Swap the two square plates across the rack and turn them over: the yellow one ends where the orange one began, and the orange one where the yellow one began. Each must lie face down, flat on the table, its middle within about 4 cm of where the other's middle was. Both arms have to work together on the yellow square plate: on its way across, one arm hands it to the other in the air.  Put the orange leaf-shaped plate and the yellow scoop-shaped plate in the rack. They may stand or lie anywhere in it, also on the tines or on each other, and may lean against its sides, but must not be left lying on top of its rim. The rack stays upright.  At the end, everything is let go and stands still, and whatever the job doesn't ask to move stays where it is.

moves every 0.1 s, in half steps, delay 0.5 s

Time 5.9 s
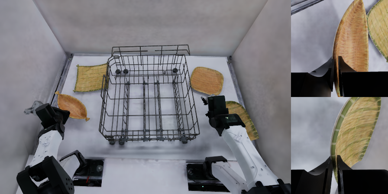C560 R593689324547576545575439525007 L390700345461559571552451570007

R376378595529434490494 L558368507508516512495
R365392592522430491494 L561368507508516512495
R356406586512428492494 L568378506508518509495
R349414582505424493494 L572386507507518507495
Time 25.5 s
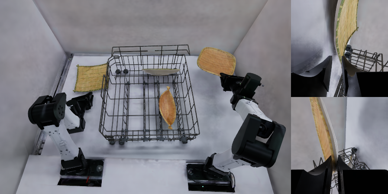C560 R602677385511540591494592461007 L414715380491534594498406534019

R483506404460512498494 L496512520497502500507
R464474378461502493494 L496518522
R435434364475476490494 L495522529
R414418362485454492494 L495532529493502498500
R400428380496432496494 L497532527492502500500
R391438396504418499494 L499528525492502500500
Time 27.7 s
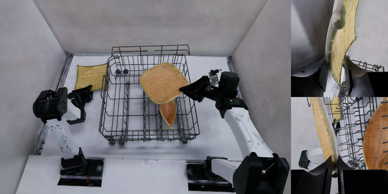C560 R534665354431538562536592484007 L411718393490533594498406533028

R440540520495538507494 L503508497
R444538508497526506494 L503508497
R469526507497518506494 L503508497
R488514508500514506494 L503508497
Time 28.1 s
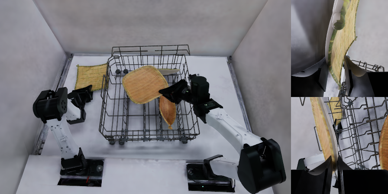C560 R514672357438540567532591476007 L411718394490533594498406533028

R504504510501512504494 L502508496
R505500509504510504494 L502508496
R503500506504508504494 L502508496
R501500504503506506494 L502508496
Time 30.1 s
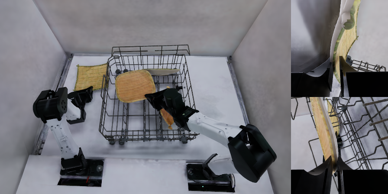C560 R501680355455544578525590464007 L411718393491534594499406534010

R513546496499506496494 L500482500508498500492
R508532500499504496494 L500482500507498499492
R506518503 L500482500507500499492
R503500503 L500482500507498499492
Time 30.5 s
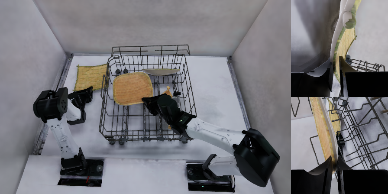C560 R498680349460543581522590463007 L411718393491532594499405532009

R503496503 L500482500507500499492
R504498502 L500482500507500499492
R504498502 L500484503507500499492
R504498502 L500486503506500500492
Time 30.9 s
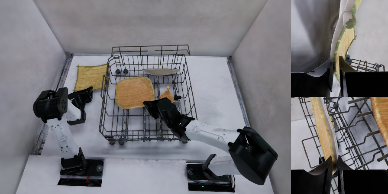C560 R500686348461546580523589461007 L411718393491532594499405532009

L500488503
L500488503
L498488504
L498488504
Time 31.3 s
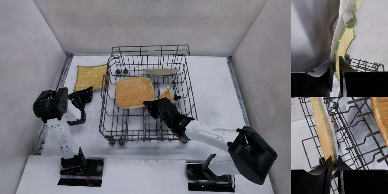C560 R500686349461545580523589461007 L411717392491531595499405531009

L498490504
L498490504
L500490503
L498490504
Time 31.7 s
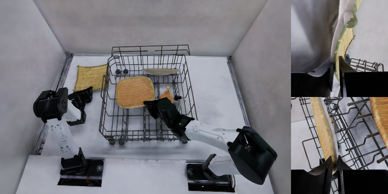C560 R500686349462545581523589461007 L411717392491530595499405531008

L498490504
L498490504
L486494497501502499493
L474498489500506497493
L460498483494504497493
L448496479492500497493
L454474480487496498493
L461456481485494498493
L472420482489494500493
L481386488499496501493
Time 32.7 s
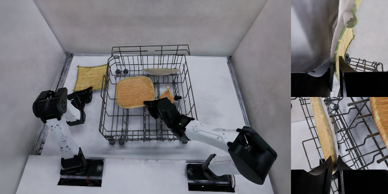C560 R500686349462545581523589461007 L411717392493530595499405530008

L485366498513496505493
L484356506524498508493
L483396511521498508493
L484434512517498506493
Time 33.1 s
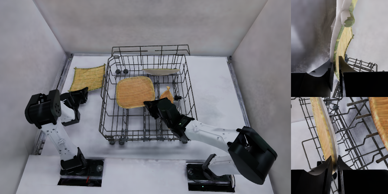C560 R500686349462545581523589461007 L405713388493537592496407537008

L484454515514498506493
L484454518514498506493
L482448519517498506493
L482446519520498506493
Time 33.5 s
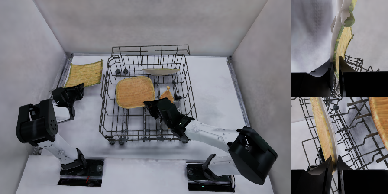C560 R500686349462545581523589461007 L405697386493535593497406535008

L484444521520498506493
L486446521520498506493
L492450518517500506493
L497460511514500506493
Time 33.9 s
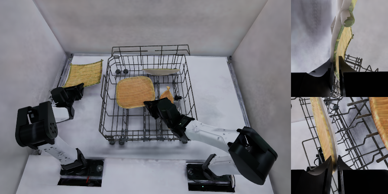C560 R500686349462545581523589461007 L405699386493538592496407537008

L498476504508500503493
L500492500
L501506499
L501512499
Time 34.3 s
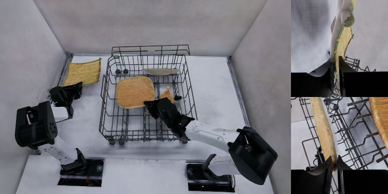C560 R500686349462545581523589461007 L403696387492534594497406534008

L501512499
L501510499
L501510499
L501510499
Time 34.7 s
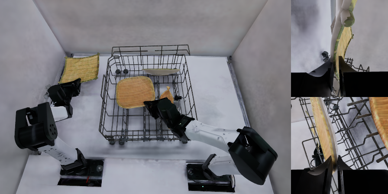C560 R500686349462545581523589461007 L403690389491528596499404528008

L501510499
L501510499
L501510499
R513548485474500483528 L506498489496504493493
R525596468448498464528 L509486481493508487493
R522586474453500467524 L514438468500512492493
R519578480461500473500 L513388458510514496493
R531580466470502476500 L526346454523518517493
R539576453473502476500 L539334453531522531493
R539562445475500479500 L560356456530524551493
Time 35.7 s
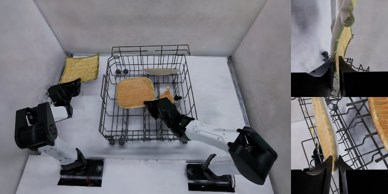C560 R500686349463548579525587458032 L403691388492529595499404529008

R544552438480498481500 L574382459527524565493
R538530429486490488500 L588410463525524577493
R531518425493482495500 L599426466525522586493
R538484438509472513500 L595440470527516595493
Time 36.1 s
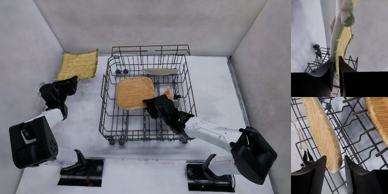C560 R500687348465555576528584453034 L405674383496521598502402522008

R540454452523464528500 L590446471531510599493
R548434469538462536500 L585452474534506602493
R550418484549464542500 L580458478538502603493
R543422482555464539500 L577462478542498605493
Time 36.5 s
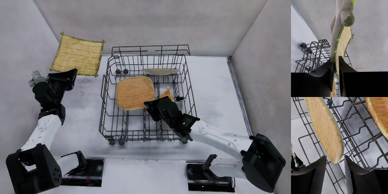C560 R503680341460551576525586455034 L418651375508501600537407498008

R539426480558466536500 L577464478547496607493
R532440490554470526500 L577464478552494607493
R530452500550476522500 L576462476558492607493
R518482516532482511500 L572462477564490605493
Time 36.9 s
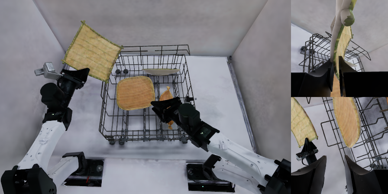C560 R512664338443523579507597477034 L436643370522490597573436477008

R509508524515488505500 L569464477569490602493
R499534520499490499500 L565474479574488601493
R498540513492494497500 L564490481575486602493
R498542510487496495500 L563510480575486602493
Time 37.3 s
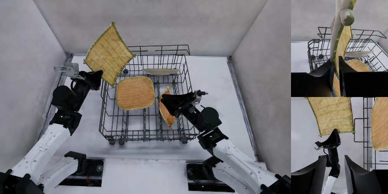C560 R520648339436486576488599509034 L453641365536485592591485462008

R500548511483498494500 L565522479575484602493
R498552513480498494500 L559524476579486601493
R499554514480498494500 L559522473584488597493
R499554514480498494500 L554528472581492591493
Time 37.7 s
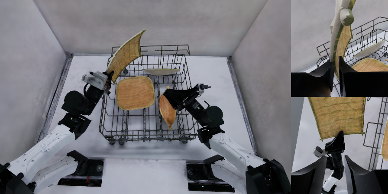C560 R521645341434475571484597520034 L467635360549474583584540464008

R499554514480498494500 L551534472577494584493
R498552513480498494500 L542540478557498565493
R498544510483498494500 L530542483539500548493
R498534504487500495500 L518528487523502528493
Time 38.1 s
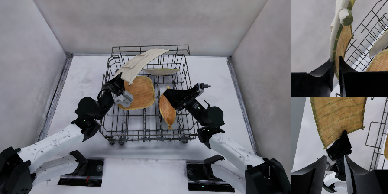C560 R521645341434473570484596521034 L479639356561474575553583486008

R500522503492500497500 L509516489516500515493
R499512501 L505510490510502507493
L503512492507500505493
L503516492
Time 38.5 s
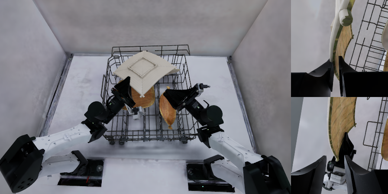C560 R521649342433478571485598516034 L485645354569478569521597511008

L503520494
L503518494
L503512497
hold
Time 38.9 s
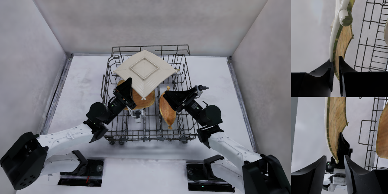C560 R521652342433482572486598512034 L486645354570477567516597516008

hold
hold
hold
hold
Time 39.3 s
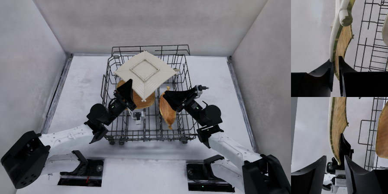C560 R521652342433482572486598512034 L487648353571478567514598517008

hold
R494488520497502500514
R487478539494502500514
R471470557496502501510
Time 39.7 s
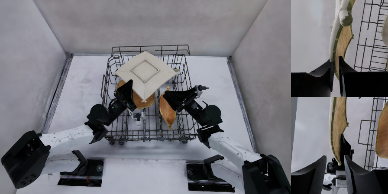C560 R521652342433482572487598512034 L487647353571477566514597518008

R461460563
R454466556
R454472550501502501500
R473474536
